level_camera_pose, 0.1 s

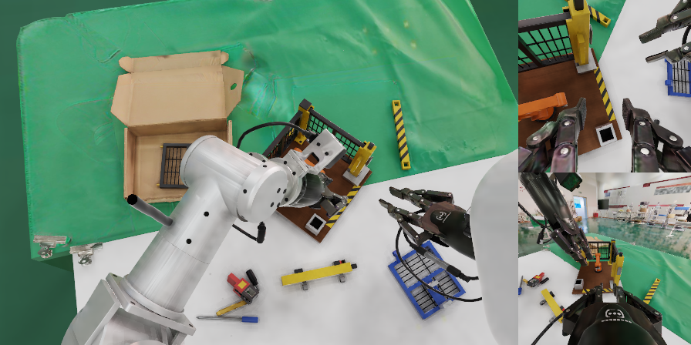R 267 860 242, -61 57 55, 67 0 74, 28. L 148 837 251, 49 85 19, 56 -14 -82, 41. Camera 988, 0 94 33, 100 0 0
R567715311439557555567500574028 L537709313549585519556486418041

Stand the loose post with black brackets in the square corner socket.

L538712307544589514550488414042
